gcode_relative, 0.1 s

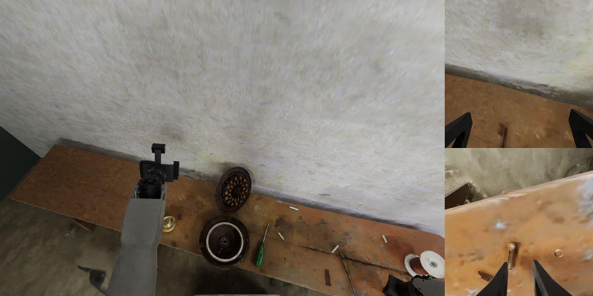R 186 -584 27, 0 2 -100, 48 88 2, 23. L 595 294 333, 78 9 -62, 1 -99 -13, 89. Base. Camera 162 59 1063, 57 0 -82, 0 -100 -1

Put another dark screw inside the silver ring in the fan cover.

T1 G91 G1 X0.7 Y-0.5 Z0.2 A-0.1 B0.0 C0.1 S24.4
